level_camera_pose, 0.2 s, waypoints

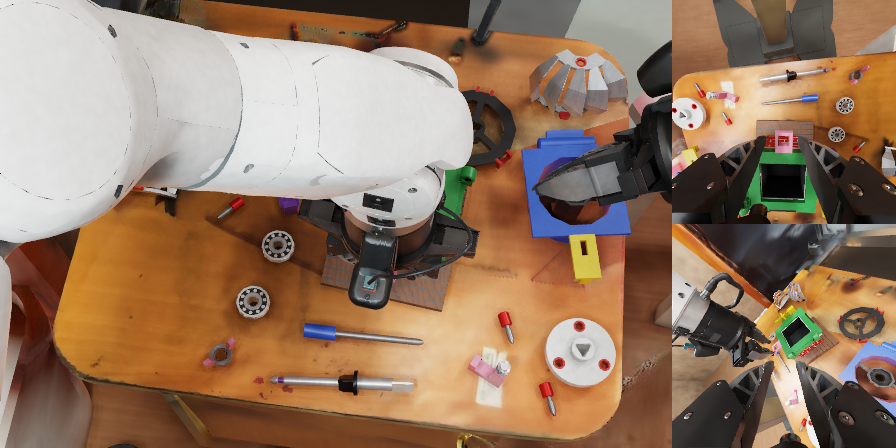R 187 714 334, -77 64 5, 52 59 62, 30. L 47 806 303, 1 100 0, -97 1 24, 41. Camera 924, 0 92 39, 100 0 0
R547678334423564505552559562030 L512701326501600500403501524041

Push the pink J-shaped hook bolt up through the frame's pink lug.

R547679333423564502549557565031 L512698326500600500403500523042
